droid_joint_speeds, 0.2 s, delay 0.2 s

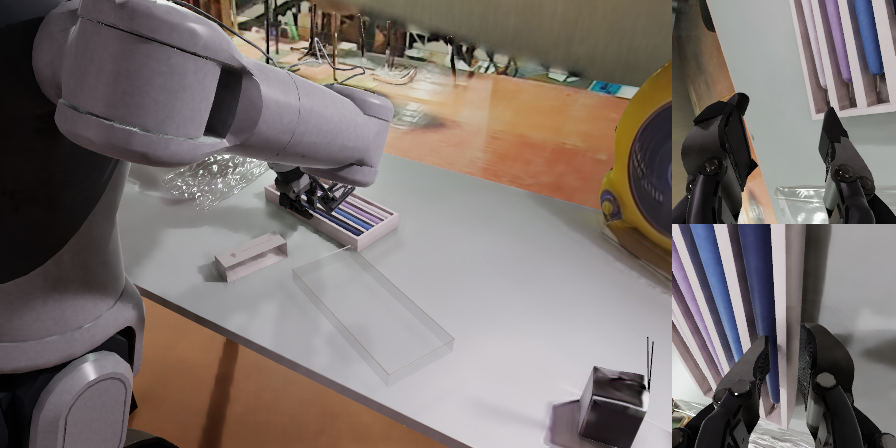R joints -20 -81 -5 -68 131 9 -68, 473 -9 35, 33 -4 -94, -93 13 -34, 19. L joints 39 -60 -39 -61 132 -29 35, 561 115 118, 38 -72 -58, -62 27 -74, 45. Camera -254 -623 665, 66 49 -57, 60 -80 0

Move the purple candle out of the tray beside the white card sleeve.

[0.07, 0.06, 0.05, -0.18, 0.06, -0.01, -0.14, 0.82, 0.00, 0.00, 0.00, 0.00, 0.00, 0.00, 0.00, 0.63]
